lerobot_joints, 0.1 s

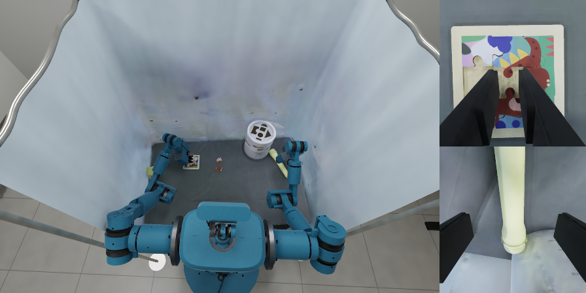R joints 143 -102 91 78 -4 -117 -19, 561 -374 95, 24 11 -96, -41 91 0, 71. L joints -124 -96 110 -79 -25 103 59, 563 231 30, 2 -35 -94, -100 -5 0, 16. Camera -124 6 1382, 51 2 -86, 4 -100 0
{"right_j1.pos": 143.3, "right_j2.pos": -101.6, "right_j3.pos": 91.2, "right_j4.pos": 78.3, "right_j5.pos": -3.8, "right_j6.pos": -117.4, "right_j7.pos": -18.6, "right_grip.pos": 99, "left_j1.pos": -124.0, "left_j2.pos": -96.4, "left_j3.pos": 110.0, "left_j4.pos": -79.1, "left_j5.pos": -25.3, "left_j6.pos": 103.5, "left_j7.pos": 58.6, "left_grip.pos": 23}

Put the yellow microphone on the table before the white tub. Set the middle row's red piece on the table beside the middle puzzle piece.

{"right_j1.pos": 143.3, "right_j2.pos": -101.6, "right_j3.pos": 91.2, "right_j4.pos": 78.3, "right_j5.pos": -3.8, "right_j6.pos": -117.4, "right_j7.pos": -18.6, "right_grip.pos": 100, "left_j1.pos": -124.0, "left_j2.pos": -96.3, "left_j3.pos": 110.0, "left_j4.pos": -78.8, "left_j5.pos": -25.4, "left_j6.pos": 103.2, "left_j7.pos": 59.2, "left_grip.pos": 15}
